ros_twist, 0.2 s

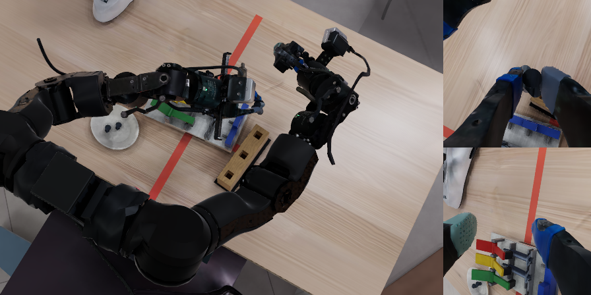R 464 -133 202, 43 66 -62, 13 -72 -68, 46. L 330 -133 228, 40 -71 -58, -91 -38 -16, 13. Camera -54 -264 1370, 23 13 -96, 48 -88 0

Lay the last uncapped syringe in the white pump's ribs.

right_twist: {linear: {x: -0.027, y: 0.013, z: 0.019}, angular: {x: 0.07, y: 0.05, z: -0.05}}
right_gripper: {position: 0.046}
left_twist: {linear: {x: 0.001, y: 0.157, z: -0.004}, angular: {x: -0.29, y: -1.30, z: 0.22}}
left_gripper: {position: 0.000}
